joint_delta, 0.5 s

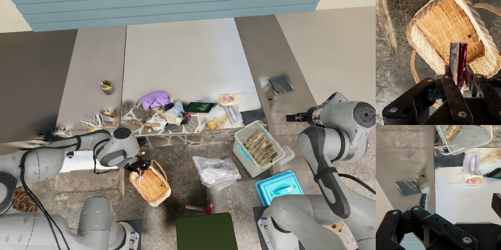R joints -5 -64 -7 -160 -2 127 -7, 352 -450 577, 52 -1 -86, 1 100 0, 88. L joints 88 50 -92 -159 61 124 122, 298 275 236, -16 -3 -99, 0 -100 3, 22. Camera -100 46 1378, 50 -3 -87, -9 -100 -2

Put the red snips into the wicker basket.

L433491591511562540469478
